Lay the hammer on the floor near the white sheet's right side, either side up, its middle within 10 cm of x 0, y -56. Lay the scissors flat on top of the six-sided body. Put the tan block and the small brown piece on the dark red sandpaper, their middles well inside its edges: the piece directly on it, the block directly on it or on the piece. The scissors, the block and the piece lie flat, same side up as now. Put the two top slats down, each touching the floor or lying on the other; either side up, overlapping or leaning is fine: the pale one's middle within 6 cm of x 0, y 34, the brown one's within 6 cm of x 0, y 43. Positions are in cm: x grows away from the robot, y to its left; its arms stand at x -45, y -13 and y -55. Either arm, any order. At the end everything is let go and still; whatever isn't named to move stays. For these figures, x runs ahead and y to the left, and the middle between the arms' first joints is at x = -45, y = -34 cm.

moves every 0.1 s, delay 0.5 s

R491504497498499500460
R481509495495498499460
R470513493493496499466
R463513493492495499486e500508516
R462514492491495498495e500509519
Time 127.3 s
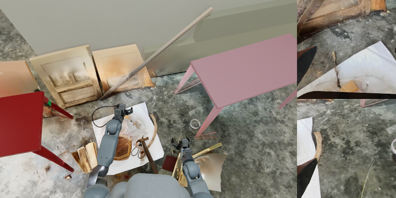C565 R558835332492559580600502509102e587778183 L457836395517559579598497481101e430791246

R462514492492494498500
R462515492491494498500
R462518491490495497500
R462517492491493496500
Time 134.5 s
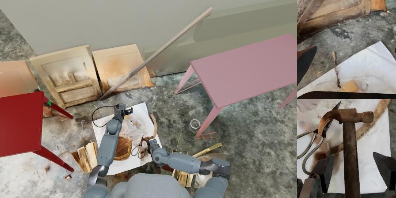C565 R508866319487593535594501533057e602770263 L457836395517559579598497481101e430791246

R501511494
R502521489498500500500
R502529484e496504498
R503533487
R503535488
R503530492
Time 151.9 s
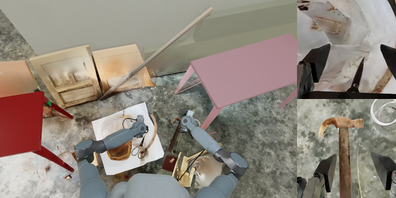C565 R573854360510596525592501460051e614755267 L486863358502595531600498500069e413763286

L465499530499488500500
L475499522500491500500
L489500510500495499500
L497499504e500495504
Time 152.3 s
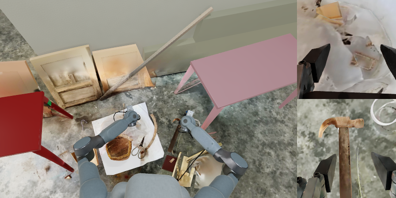C565 R573854360510596525592501460051e614755267 L467863375496596529597497523069e414760289

Le499495503
hold
hold
hold
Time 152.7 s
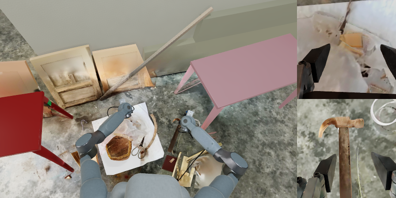C565 R573854360510596525592501460051e614755267 L454863386492596527593498538069e417758293

hold
L499506500
L499511500500501500500
L499527500500502501500
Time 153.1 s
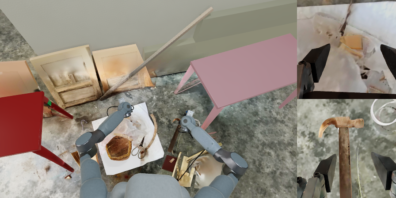C565 R573854360510596525592501460051e614755267 L454862386492596527592497539069e417757294

L499540499
L497541496499501501500
L494535497
L495524498
L497517497
L498509498
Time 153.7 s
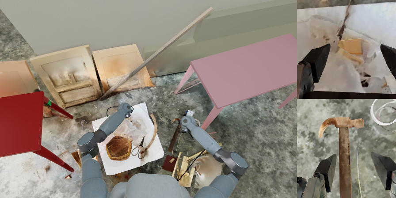C565 R573854360510596525592501460051e614755267 L454869388493596529593496537069e421758294

L499504499
hold
hold
hold
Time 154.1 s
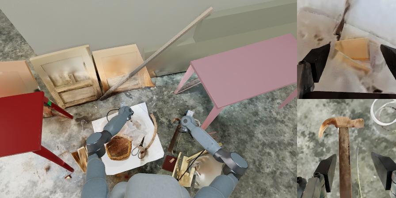C565 R573854360510596525592501460051e614755267 L454881388493596528593497536069e429762295

hold
hold
hold
hold
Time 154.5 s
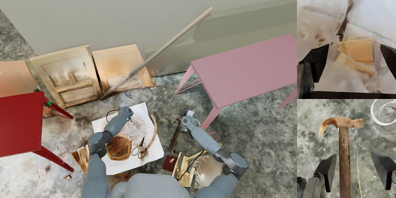C565 R573854360510596525592501460051e614755267 L453882387492596528593497537069e430762295

hold
L500499500501500500466
L500499500501500500466
L500500499500500500475
L500501499500500500487
L499500499500500500487
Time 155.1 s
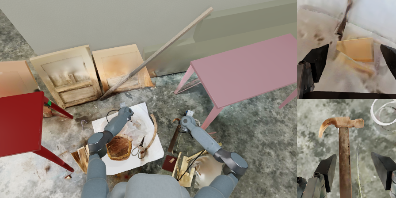C565 R573854360510596525592501460051e614755267 L453883387492596528593497536069e430762295

L499500500500500500487
L501490499
L502480499
L515470496500504499490
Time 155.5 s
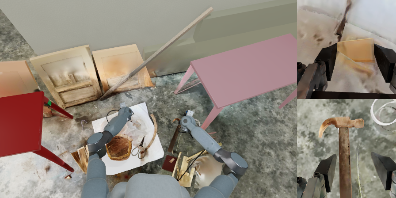C565 R573854360510596525592501460051e614755267 L454882387492596528593497536048e429762295

L527463492500508499490
L544466484501512499490
L554472478501515498490
L558483469500517498490
L554490464500517499490
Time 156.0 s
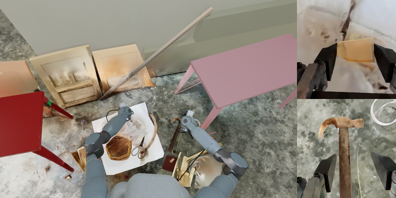C565 R573854360510596525592501460051e614755267 L453878386491596527593498536048e425761294

L552495459500517500490
L551498457499517500490e500500500
L548501455499516500490e502500501
L546501455500515500490
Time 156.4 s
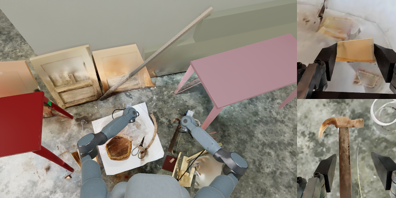C565 R573854360510596525592501460051e614755267 L468866378496596529598498520048e418760292

L545502454500515499490
L544504450500514499490
L542504449500514500490
L543504448499514500490e513506501
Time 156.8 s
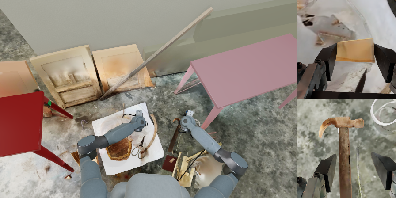C565 R573854360510596525592501460051e614755267 L488865362503596528600498497048e417761291

L542504449499513499490e515505502
L539504450500513499490
L538505449500512500490
L538506446499512500490
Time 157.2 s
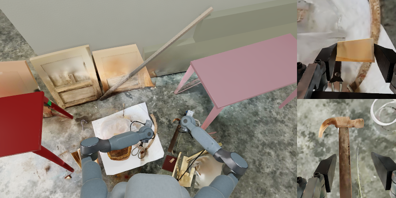C565 R573854360510596525592501460051e614755267 L504866344508596528597498478048e420763290

L538506446500512499490
L535506447500512499490
L535511446499511499490
L534515448499511500490
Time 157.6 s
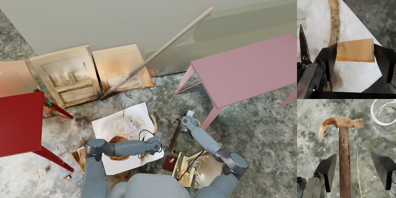C565 R573854360510596525592501460051e614755267 L520868324513596526592498460048e426766289

L526525457500508500490
L519531467500506500490
L508531480499504501490
L503526490
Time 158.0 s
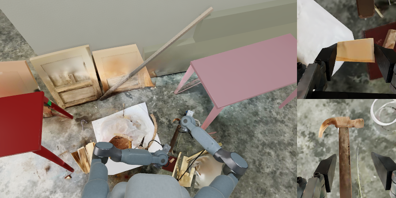C565 R573854360510596525592501460051e614755267 L535870303518596523584498446048e435772287

L499519499
L499515499
L500508500e500505493
L500503499e498504494
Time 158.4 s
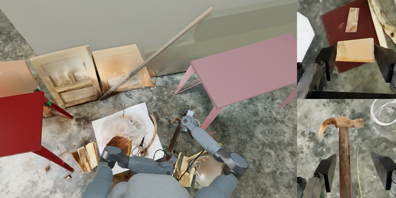C565 R573854360510596525592501460051e614755267 L545879287521595521577497437048e445777282

hold
hold
hold
L500500501500500500514
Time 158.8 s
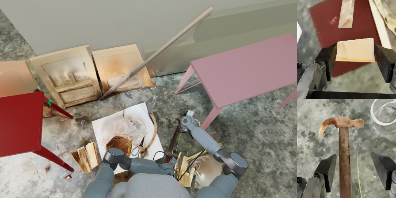C565 R573854360510596525592501460051e614755267 L546886285521596521577497436048e447778280

L500500501500500500513
L500500501500500500510
hold
hold
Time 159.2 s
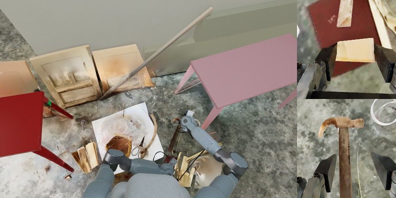C565 R573854360510596525592501460051e614755267 L546887285521596521577497436048e447779279

hold
hold
L499488501
L498477502
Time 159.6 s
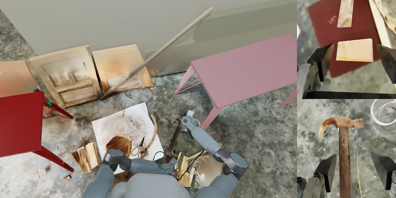C565 R573854360510596525592501460051e614755267 L546887285521596521577497436059e447779279

L494462510500499500500
L489453515499497500500
L477456529499495501500
L469463537498494502500
L460475545497492504500
L458482547497491504500e474472521
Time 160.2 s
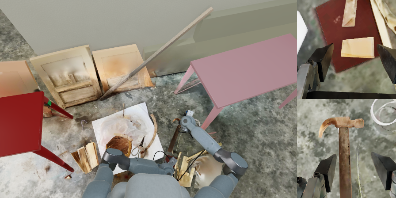C565 R573854360510596525592501460051e614755267 L544881286519596520577498436060e444778280

L455490548497490504500e476470522
L454495549496490504500
L452500547494490505500
L451500550494490505500
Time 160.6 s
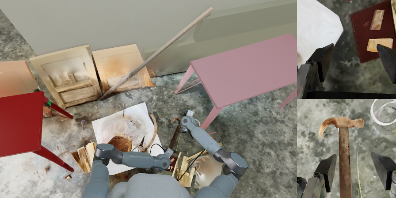C565 R573854360510596525592501460051e614755267 L532867297514597518582498443060e434772286

L453500549493490505500e492470519
L454500547493490505500e497467522
L461499541496493505500
L470501529496494503500
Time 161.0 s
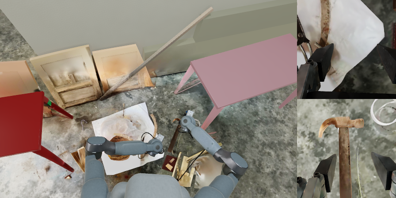C565 R573854360510596525592501460051e614755267 L514864315506599511589500454060e425761293

L486502512497497501500
L494500506e502492506
Le502494504
hold
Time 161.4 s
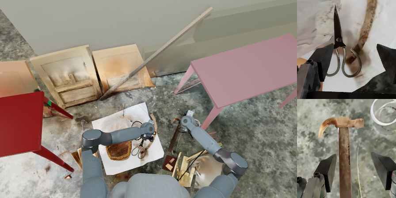C565 R573854360510596525592501460051e614755267 L497864333499600501594501466060e422752299

hold
hold
L500502498500500500482
L500503497500500500482
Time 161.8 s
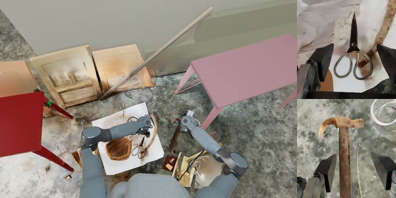C565 R573854360510596525592501460051e614755267 L492864338498600498595501470060e422748301

L499507494500501500487e504489507
L498511491e505487509
L494522487499501501500
L494532481497501500500
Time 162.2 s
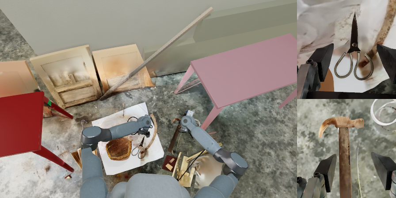C565 R573854360510596525592501460051e614755267 L492864338498600498595502470057e422748302

L493541479497501500500
L493542484e514511499
L495535490e517506502
L494528496
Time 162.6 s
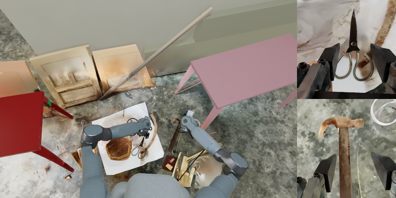C565 R573854360510596525592501460051e614755267 L492867336498600498595501470043e423746303

L495519500
L497515498
L498508500e508498503
L498503500e505496504
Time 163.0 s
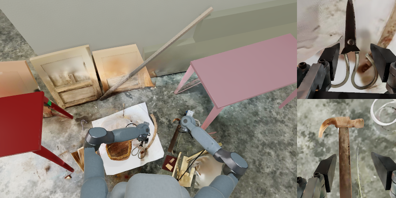C565 R573854360510596525592501460051e614755267 L491882329499600495595499469043e427750302

L497500502
L499500502
hold
hold
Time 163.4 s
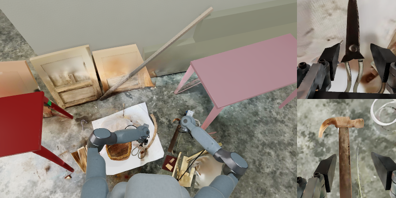C565 R573854360510596525592501460051e614755267 L490889328499600495595500469043e431753302

hold
hold
L500500500499500500474
L500500500499500500474
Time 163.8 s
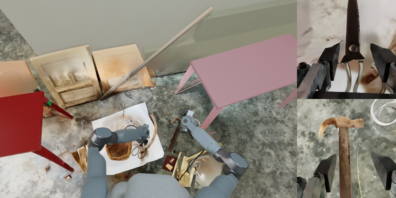C565 R573854360510596525592501460051e614755267 L489890328498600495595500469043e432752302

L500499500500500500482
L500499500500500500488
L500500500500500500488
L499500500500500500488
L505490500
L510480499
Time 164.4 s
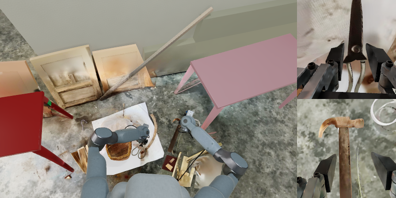C565 R573854360510596525592501460051e614755267 L489890329498600495595500469030e432752302

L517462498501495499490
L520449497501492499490
L514440493502487499490e477474506
L509436490503483499490
L499436487502480499490
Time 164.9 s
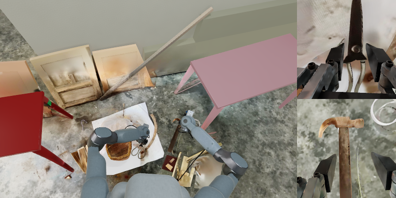C565 R573854360510596525592501460051e614755267 L489888328497600495595501469030e431750303

L498436486502479498490
L489439486502478497490e456493480
L484441485501478496490e453497474
L471453484500478495490
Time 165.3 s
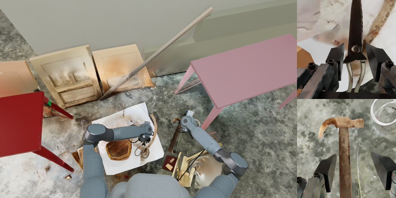C565 R573854360510596525592501460051e614755267 L493868326497600497599502486030e424743305

L463461487501480496490
L449471490500483498490
L447477493499486498490e455489454
L444486495499488499490e461492454
